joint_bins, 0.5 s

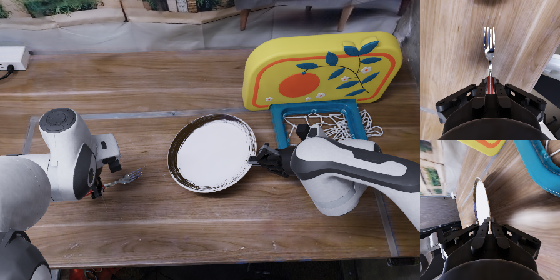R joints -79 50 71 -142 16 170 -55, 539 -180 110, 33 69 -64, -28 -58 -76, 4. L joints -14 12 12 -138 -3 150 26, 495 243 84, -1 1 -100, -94 -34 0, 13. Camera 86 -37 1042, 49 -2 -87, -4 -100 0

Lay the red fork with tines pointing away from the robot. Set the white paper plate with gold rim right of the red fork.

163 131 123 136 127 131 133 0 127 137 140 136 119 128 68 0
